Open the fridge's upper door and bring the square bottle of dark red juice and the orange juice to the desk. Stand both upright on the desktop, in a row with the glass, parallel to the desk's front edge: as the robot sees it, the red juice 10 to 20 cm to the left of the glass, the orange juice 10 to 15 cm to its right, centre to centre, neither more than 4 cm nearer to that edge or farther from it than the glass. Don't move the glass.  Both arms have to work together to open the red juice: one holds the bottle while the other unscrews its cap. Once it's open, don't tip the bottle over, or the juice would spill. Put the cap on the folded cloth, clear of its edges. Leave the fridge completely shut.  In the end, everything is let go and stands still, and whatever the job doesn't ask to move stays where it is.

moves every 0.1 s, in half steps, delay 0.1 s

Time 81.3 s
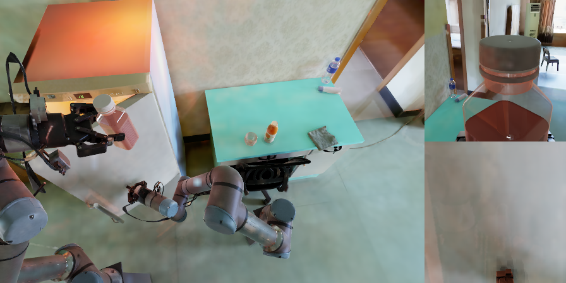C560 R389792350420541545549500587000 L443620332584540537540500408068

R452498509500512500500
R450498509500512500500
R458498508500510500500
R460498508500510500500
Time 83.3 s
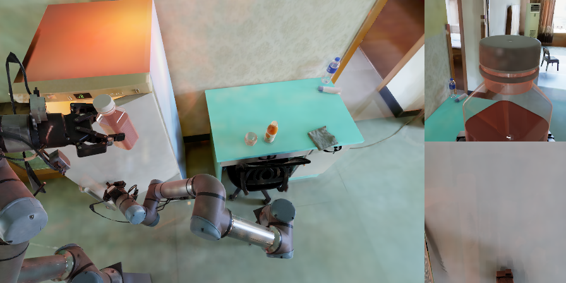C560 R362792355431541560566500575000 L443620332584540537540500408068

R470498536500510500500
R472498538500510500500
R475498545500510498500
R477498547500510498500
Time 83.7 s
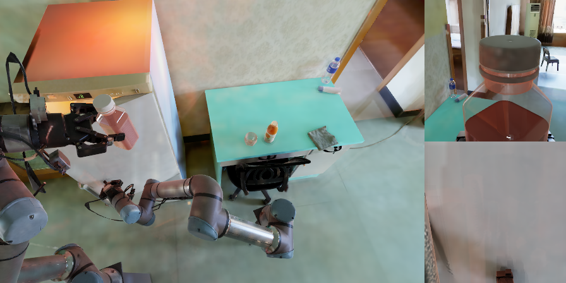C560 R358792358434541563569500572000 L443620332584540537540500408068

R479498547500510498500
R481498546500510500500
R483498546500510500500
R485498546500508500500
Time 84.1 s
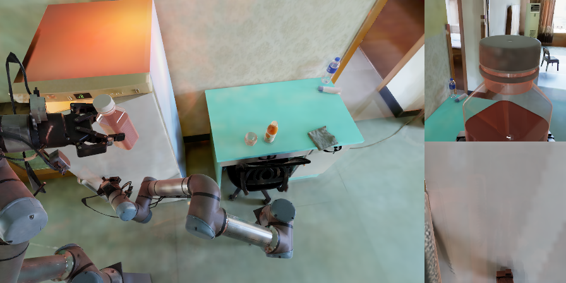C560 R355792362436541565571500570000 L443620332584540537540500408068

R485498546500508500500
R487498547500508500500
R487498547500510500500
R489498549500510500500
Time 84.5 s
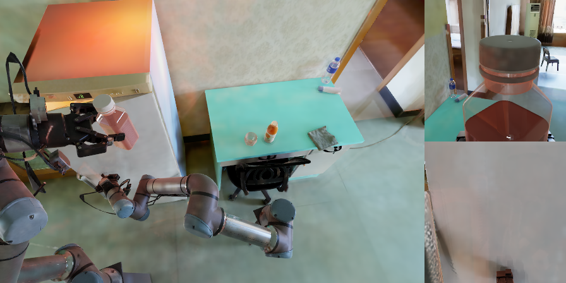C560 R353792367438541567573500568000 L443620332584540537540500408068

R488498551500510500500
R490498551500510500500
R490498551500510500500
R490498551500510500500
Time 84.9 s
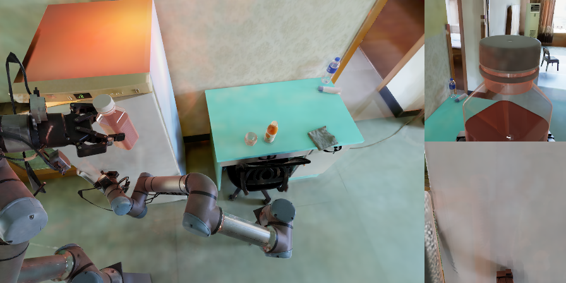C560 R352792371440541569576501565000 L443620332584540537540500408068

R492498551502510500500
R490498549502510498500
R494498540500506498500
R496498528
